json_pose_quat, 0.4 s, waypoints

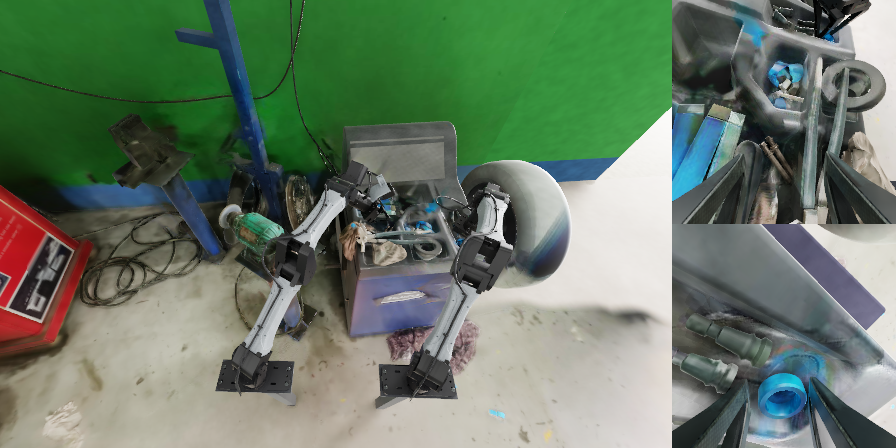R 454 -456 868, 12 -5 -99, -67 -74 -5, 42. L 490 -153 969, 12 -77 -62, -96 -24 11, 55. Camera -120 -1 1676, 62 1 -79, 3 -100 0
{"right": {"position": [0.454, -0.456, 0.868], "rotation": [0.001, 0.931, -0.360, 0.066], "gripper": 0.042}, "left": {"position": [0.490, -0.153, 0.969], "rotation": [0.305, 0.725, -0.535, 0.309], "gripper": 0.055}}

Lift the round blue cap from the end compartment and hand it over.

{"right": {"position": [0.453, -0.455, 0.868], "rotation": [-0.066, 0.965, -0.244, 0.071]}}
